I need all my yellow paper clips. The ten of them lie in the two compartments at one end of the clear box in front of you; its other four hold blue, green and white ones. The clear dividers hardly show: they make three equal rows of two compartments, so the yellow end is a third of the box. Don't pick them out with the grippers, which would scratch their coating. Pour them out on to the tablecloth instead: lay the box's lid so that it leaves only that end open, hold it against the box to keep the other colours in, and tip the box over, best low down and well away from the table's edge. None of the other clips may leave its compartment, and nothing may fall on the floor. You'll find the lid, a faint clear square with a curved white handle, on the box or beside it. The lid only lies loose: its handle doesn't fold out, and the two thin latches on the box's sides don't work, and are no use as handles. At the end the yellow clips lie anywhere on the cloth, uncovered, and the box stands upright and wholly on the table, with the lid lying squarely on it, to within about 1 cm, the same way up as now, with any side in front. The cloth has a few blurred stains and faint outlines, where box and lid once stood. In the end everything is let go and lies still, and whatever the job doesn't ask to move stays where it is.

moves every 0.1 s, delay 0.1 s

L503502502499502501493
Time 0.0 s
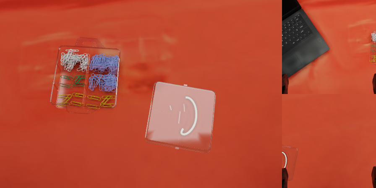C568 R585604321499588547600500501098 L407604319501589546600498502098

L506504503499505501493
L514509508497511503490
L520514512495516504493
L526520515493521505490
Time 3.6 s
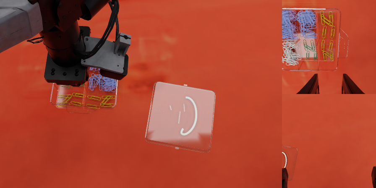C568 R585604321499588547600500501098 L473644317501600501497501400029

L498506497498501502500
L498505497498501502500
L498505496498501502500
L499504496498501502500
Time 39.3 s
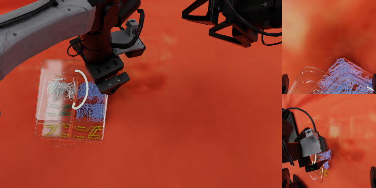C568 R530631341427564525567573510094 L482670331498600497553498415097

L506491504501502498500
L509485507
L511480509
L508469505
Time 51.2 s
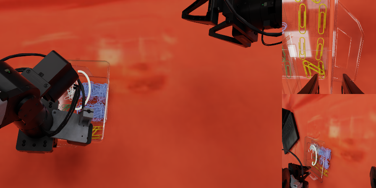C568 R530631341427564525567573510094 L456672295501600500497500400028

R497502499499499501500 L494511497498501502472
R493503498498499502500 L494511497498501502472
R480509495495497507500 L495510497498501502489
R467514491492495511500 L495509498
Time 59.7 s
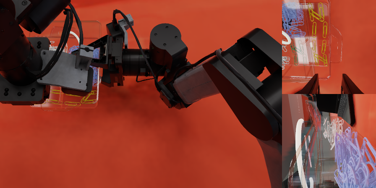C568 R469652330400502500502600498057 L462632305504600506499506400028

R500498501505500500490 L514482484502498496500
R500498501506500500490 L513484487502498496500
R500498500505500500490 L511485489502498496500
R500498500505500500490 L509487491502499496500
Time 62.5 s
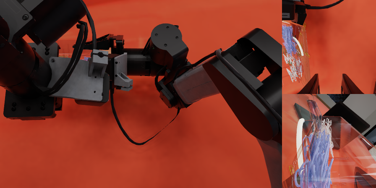C568 R469650330400500500500432573057 L470623298511599511501511401028

R500502501497500499490
R500503501480500499490
R500502501465500499490
R500502501445500500490
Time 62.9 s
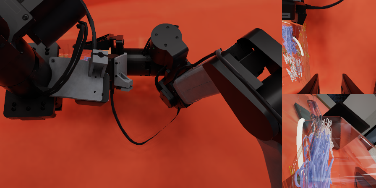C568 R469650330400500500500435576058 L470623298511599511501511401028

R500502501432499500490
R500502501423499500490
R500502501420499500490
R500502501418500500490
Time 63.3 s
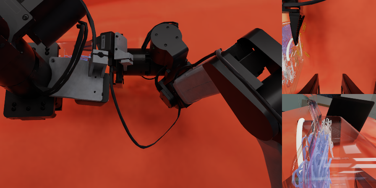C568 R469650330400500500500486599058 L470623298511599511501511401028

R500502501417500500490
R500502501416500500490
R500502501416499500490
R500502501416499500490
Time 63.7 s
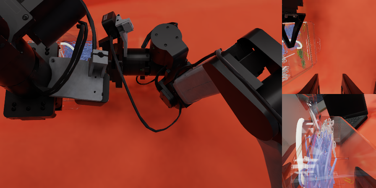C568 R469650330400501500500558582057 L470623298511599511501511401028

R500502501417499500490
R500502501430500500490
R500502501443500500490
R500502501463500499490
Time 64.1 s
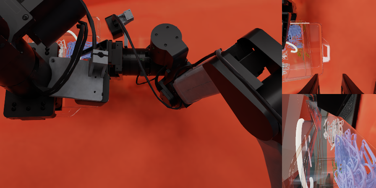C568 R469651330400501500501597524058 L470623298511599511501511401028

R500502501477500499490
R500502501487500499490
R500502500492500499490
R500502500494500499490
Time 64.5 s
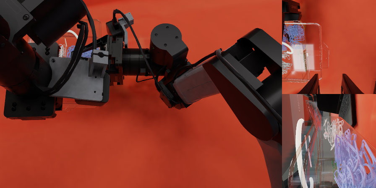C568 R469651330400501500501600502058 L470623298511599511501511401028

R500501501496500499490
R500501500497500499490
hold
hold
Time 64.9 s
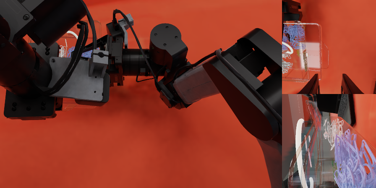C568 R469651330400502500502600498058 L470623298511599511501511401028

hold
hold
hold
hold
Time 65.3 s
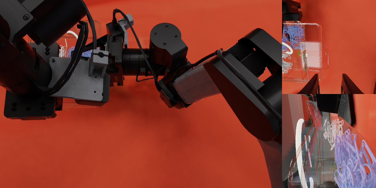C568 R469651330400502500502600498058 L470623298511599511501511401028

hold
L495506502499500501500
L490512505498500502500
L482523509496500504500
L475532513494499506500
L476531512494500505500
L477531513494501505500
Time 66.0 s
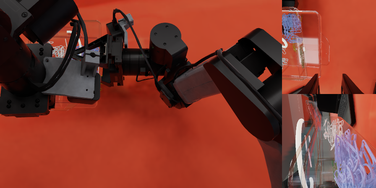C568 R469651330400502500502600498058 L464629300506600507503507400028

L477533513494502505500
L480530512495502504500
L484530509496502503500
L488528507497503502500
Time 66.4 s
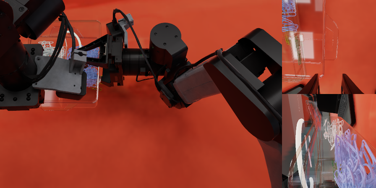C568 R469651330400502500502600498058 L457638304500600501504501400028

L491533504498502501500
L494537503
L497532502
L499523503
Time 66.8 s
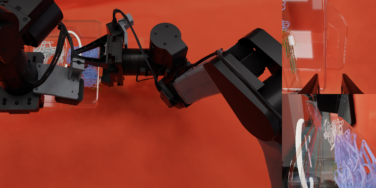C568 R469651330400502500502600498058 L454647304499600498502498400028

L500513504501501499472
L499508502500500500472
L497507500499500500489
L496506498
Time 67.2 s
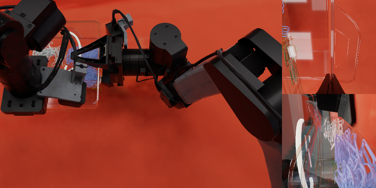C568 R469651329400502499502600499058 L455650306500600500501500400002

R500500502 L496506498
L496506498
L496506497
L496505497
R500498501 L497503498
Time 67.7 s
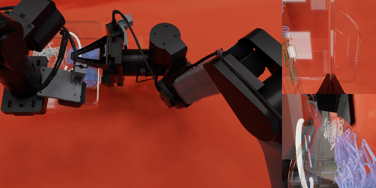C568 R469652329400503499503600499058 L455651306501600499501499400002

R500497502 L497502498
R500496502499500502531 L497501498
R500497502499500502531 L497501499
R500497501500500501527 L497501499
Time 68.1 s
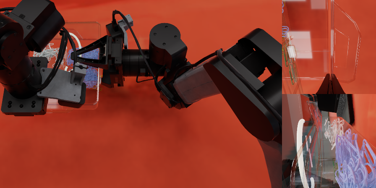C568 R469651329400502499502600498073 L455652305500600498501498400002

R500504500 L500496502
R500503500 L500496502
R500503500 L501496502
R499503499 L501496502
R499503499 L501496502
R500503499 L501496502
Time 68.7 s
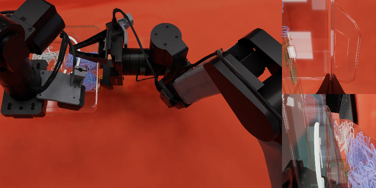C568 R469650330400501500501600497087 L454652305500600497502497400002

R503504499 L501496502
R505505499 L501497501
R519508499498500495500 L501497501
R532511498498500492500 L502498502
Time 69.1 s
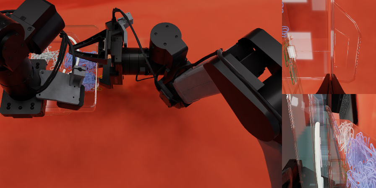C568 R469650330400501499501600500087 L454652305499600497502497400002

R539512498497500490510 L502498502
R538513498497500489510 L501499502
R531515495496499488506
R527518492494498487500
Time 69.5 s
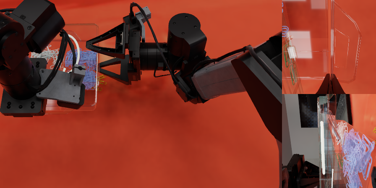C568 R479648331400507502507600502097 L454652305499600498502498400002

R526518491493498487500
R527522490492498486500
R534521489491499483500 L502500500
R541517488490499480500 L502500498
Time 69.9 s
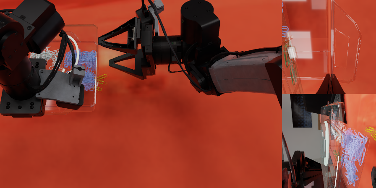C568 R486646332401515502516599505097 L454652305499600497502497400002

R547511487490499478500 L501500488
R547506487490498478500 L501500479
R545507486489498478500 L501500473
R539513487489500480500 L502503464
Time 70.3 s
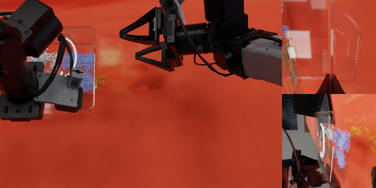C568 R499640334405531505532595508097 L453651302499600498503498400002

R535518489490502482500 L502507458
R532517493492503484500 L501511453500501500498
R523516493493502488500 L501508468
R523509499496503489500 L502514472
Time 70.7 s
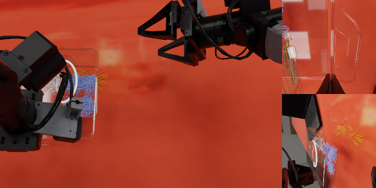C568 R508639335411545508545589507097 L454653289499600498500498400002

R526505502499505489500 L502521473
R531500507501507488500 L501528465
R526501505500506490500 L502522472
R529499505501506488500 L504525480
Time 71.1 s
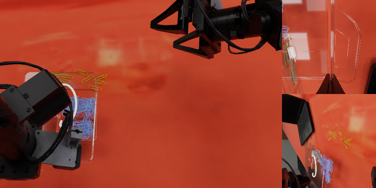C568 R515636339416551515553584510097 L453658279497600497499497400002

R534499504501507486500 L506531485502498497498
R532502502499506487500 L505530488501498498498
R528503499498505489500 L506528492
R521507496496504491500 L508525500502499497498
